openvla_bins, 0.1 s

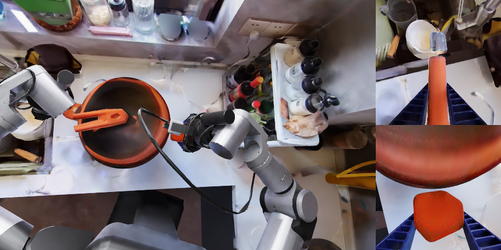R -27 31 739, -56 4 83, 20 -96 18, 68. L -511 -75 710, -62 1 79, 19 -97 17, 31. Camera 910, 18 -13 -97

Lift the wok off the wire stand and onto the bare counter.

131 129 128 127 128 131 69 132 125 129 127 128 130 0
